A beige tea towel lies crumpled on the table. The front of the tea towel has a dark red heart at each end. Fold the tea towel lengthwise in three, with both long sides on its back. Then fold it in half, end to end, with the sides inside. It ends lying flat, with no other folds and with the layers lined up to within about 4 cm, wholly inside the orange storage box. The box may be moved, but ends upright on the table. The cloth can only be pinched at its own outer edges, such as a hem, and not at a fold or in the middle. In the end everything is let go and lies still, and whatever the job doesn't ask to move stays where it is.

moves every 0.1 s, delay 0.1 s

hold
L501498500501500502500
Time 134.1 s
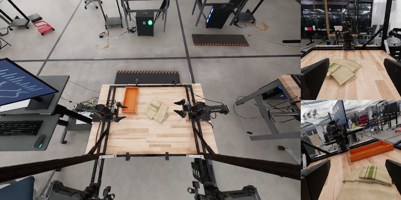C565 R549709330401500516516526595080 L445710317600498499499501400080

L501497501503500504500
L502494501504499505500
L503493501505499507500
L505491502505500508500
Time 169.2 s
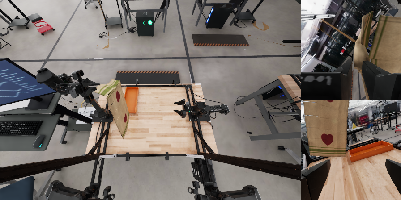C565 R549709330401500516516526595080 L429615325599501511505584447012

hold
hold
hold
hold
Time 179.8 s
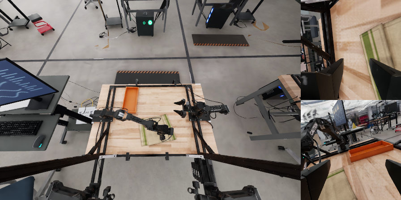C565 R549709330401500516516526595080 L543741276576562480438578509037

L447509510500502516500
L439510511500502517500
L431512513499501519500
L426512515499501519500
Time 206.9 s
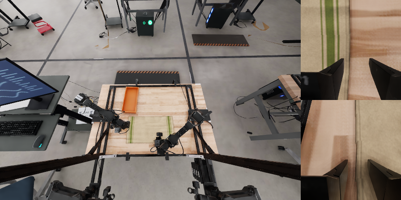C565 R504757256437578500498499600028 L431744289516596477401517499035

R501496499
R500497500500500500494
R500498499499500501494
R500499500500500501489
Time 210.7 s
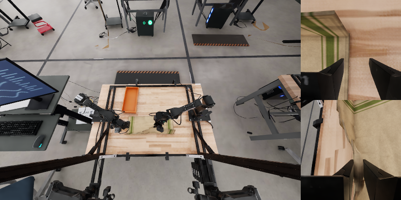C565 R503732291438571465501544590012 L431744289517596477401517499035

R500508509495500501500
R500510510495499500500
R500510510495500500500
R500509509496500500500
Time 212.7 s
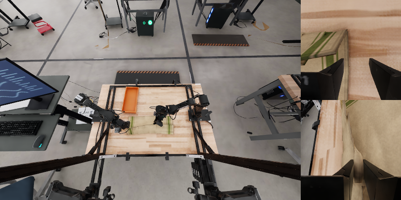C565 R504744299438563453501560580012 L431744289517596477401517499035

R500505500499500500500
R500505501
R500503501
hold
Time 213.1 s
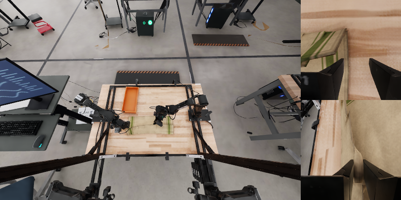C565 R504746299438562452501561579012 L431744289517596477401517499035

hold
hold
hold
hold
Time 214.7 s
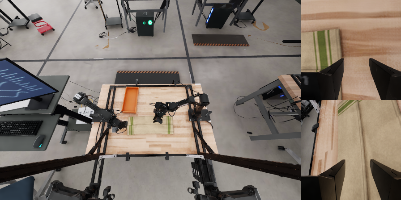C565 R503743305438564454501559580036 L427743289518595475402519499035

R500503513511500501500 L499500499494502496500
R501506512514500500500 L499500499493503495500
R500505509511500500500 L499500500495502496500
R500505509511500501500 L500500500495502496500
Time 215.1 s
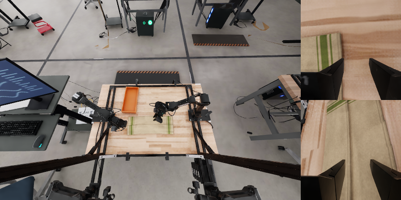C565 R504745311438571466500543590036 L426743289524591465403526500035

R500506509512500501500 L500501499494502495500
R501507510511501500500 L500501499494502495500
R501505509510500500500 L500501499494502496500
R501505508510500500500 L501500500494502496500
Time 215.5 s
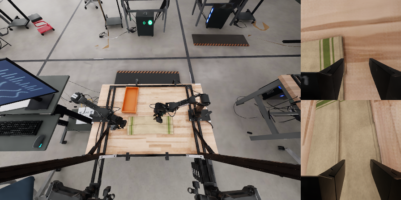C565 R504746314438575476500531595036 L426744288528587459405531500035

R501506508510500500500 L500500500495502496500
R501505507508500500500 L500500500496502497500
R501504506507500500500 L500500499497501497500
R500504505507500501500 L500500499497501498500
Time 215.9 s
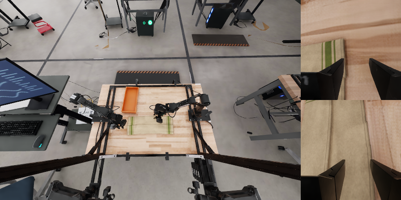C565 R504748317438577485499519598036 L426744288531582452406535500035

R500504506507500501500 L500500499497501498500
R501504505506500500500 L500500500498501498500
R501503505505500500500 L500500500498501498500
R500503504505500500500
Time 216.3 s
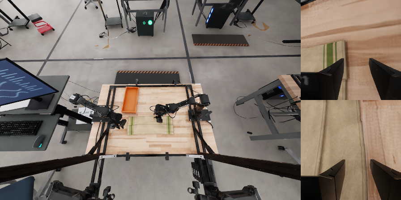C565 R505749319438578492499510600036 L426744288533579449407538500035

R500503503504500500500 L500501500498501499500
R500504502
R500505501501500500500
R500505501502500500500 L499500500499500499500
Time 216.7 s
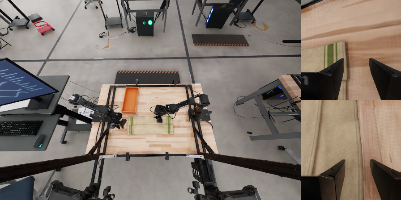C565 R505751320438578496499505600036 L427744288533578447408539500035

R500505501
R500505502 L500500500499500499500
R500505502502500500500 L500500500498501499500
R500504502
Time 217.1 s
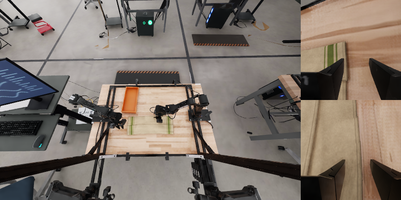C565 R505753321438578497499503600036 L426744288534577446408540499035

R500503500
hold
hold
hold
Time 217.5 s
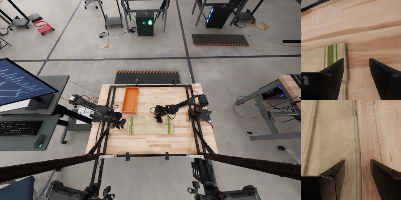C565 R505754321438578498499501600036 L426744288534576445409541500035

hold
hold
R499501501
R497502501
R496502501
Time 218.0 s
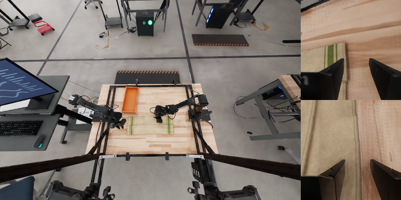C565 R505754321438578498499501600036 L426744288534576445409541499035

R496502501500501500494
R496503501501501500494
R496503502501501501494
R496502501
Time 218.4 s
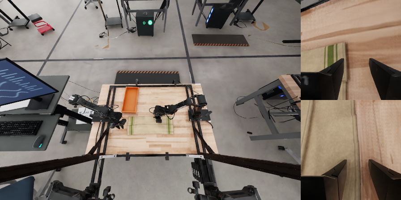C565 R503756322438578499500501600030 L426744288534576445409541499035

R498503501
R500504501
R499504500
R499504500
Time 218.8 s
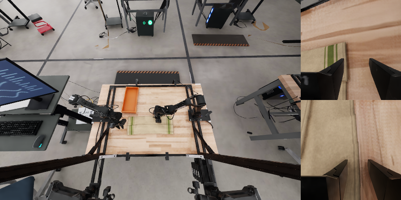C565 R503757322437578499500501600028 L426744288534576445409541499035

R500504500
R501505500
R500500500
R500500500
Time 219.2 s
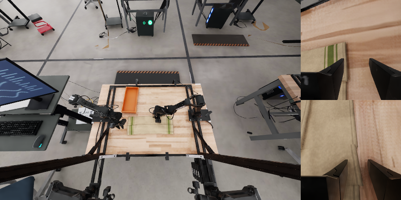C565 R502757322436577500500501600028 L426744288534576445409541499035

hold
hold
R501499500
R501496500
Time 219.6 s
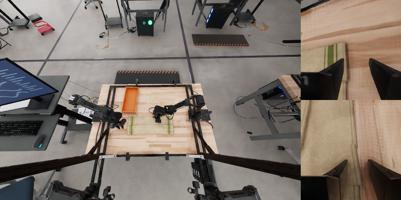C565 R502757322437578500500501600028 L426744288534576445409541499035

R500497500500500501494
R499498500500500501494
R500499500500500501489
R500499500500500500489
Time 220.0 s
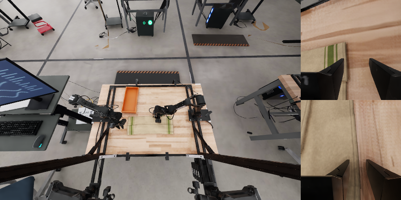C565 R502757322437578500500501600022 L426744288534576445409541499035

R500499500500500500490
R499498500500500501492
R499499500500500500493
R500501500500500500494
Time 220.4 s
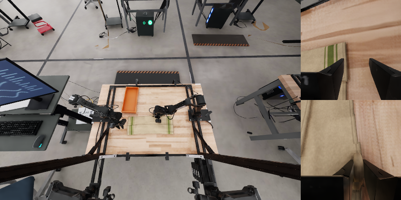C565 R502757322437577499500501600012 L426744288534576445409541499035

R500500500500500500495
R501500500500500500504
hold
hold
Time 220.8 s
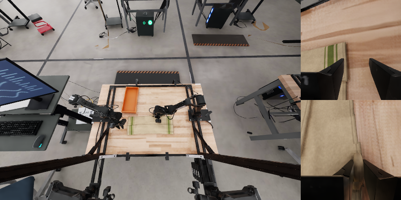C565 R502757322437577500500501600012 L426744288534576445409541499035

hold
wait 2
R500485497
R499470494500499499500
R499456484505499498500
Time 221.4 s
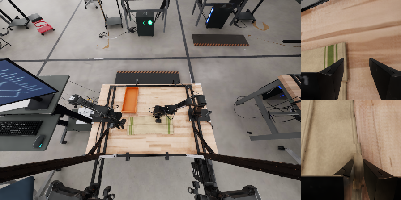C565 R502753321437578499500500600012 L426744288534576445409541499035

R501450477509500499500
R501453467513500500500
R500459461515500500500
R500476469511500500500
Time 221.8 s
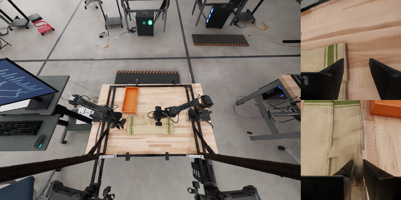C565 R502735311438578509498487599012 L426744288534576445409541499035

R500490481507501500500
R500499488505501500500
R500498486505500500500
R500498485505500500500
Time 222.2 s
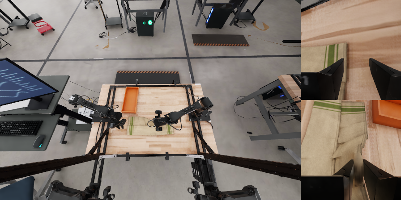C565 R502730301438576518498475597012 L426744288534576445409541499035

R500497486505500500500
R500497486505500500500
R500498488504500500500
R500501489504501500500
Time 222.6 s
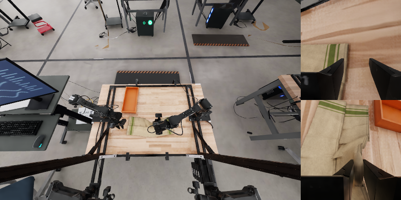C565 R501729297437575523498469595012 L426744288534576445409541499035

R500503488505500500500
R500504487506500500500
R500505486507500500500
R500505486507500500500
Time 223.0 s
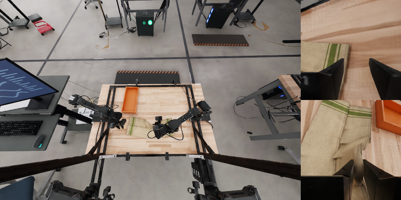C565 R502730291437572529498461592012 L426744288534576445409541499035

R500504487506500500500
R500504489505500500500
R500506489505500501500
R500510490505500500500
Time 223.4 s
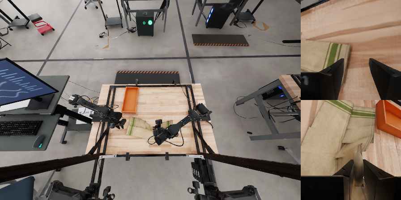C565 R502732287437570534497454589012 L426744288534576445409541499035

R500511490505500500500
R499509490505500500500
R500509491505501500500
R500509492504500500500
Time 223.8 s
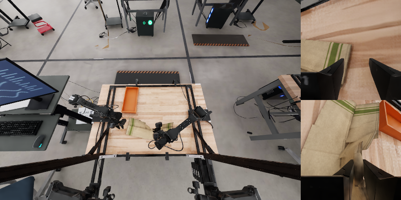C565 R501735282436566540498447585012 L426744288534576445409541499035

R501509493503500500500
R501508493503500500500
R500506494
R500506497502500500500
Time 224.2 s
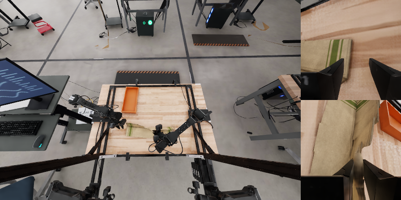C565 R502739279437565542497444583012 L426744288534576445409541499035

R500507499503500500500
R499507500
R499506499
R500506499501500499500
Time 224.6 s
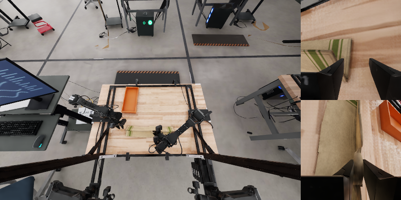C565 R502741279437564544498442581012 L426744288534576445409541499035

R501505500502500499500
R500505500
R500505500501500501500
R500505499502500500500
